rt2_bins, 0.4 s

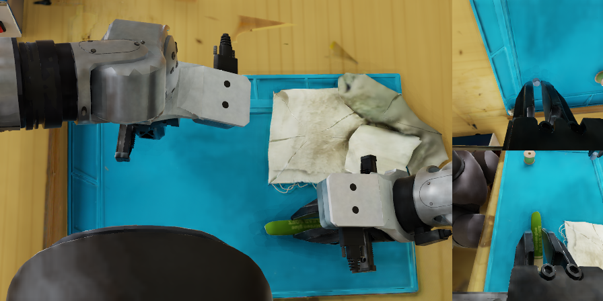R 153 -146 25, -5 72 -70, 100 6 0, 13. L 247 0 39, -5 -7 -100, -99 12 4, 10. Camera 2 0 853, 26 -8 -96, -1 -100 8

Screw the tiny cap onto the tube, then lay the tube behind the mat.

0 137 134 150 137 119 130 255 130 131 143 97 149 169 255
